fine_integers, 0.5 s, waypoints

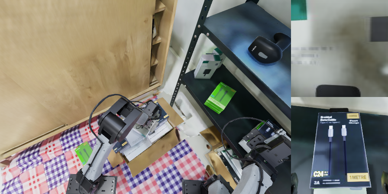R 188 -477 529, 50 -61 -62, -77 -64 0, 97. L 357 24 264, 31 -7 -95, -53 -84 -11, 90. Camera -8 31 1226, 49 1 -87, 4 -100 2
18820,-47707,52883,22948,-10672,11149,9731,35709,2386,26372,-29584,8729,-5000,8993

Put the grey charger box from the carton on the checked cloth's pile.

18812,-47734,52887,22947,-10666,11154,9820,36169,2863,30668,-29681,8334,-5169,6722
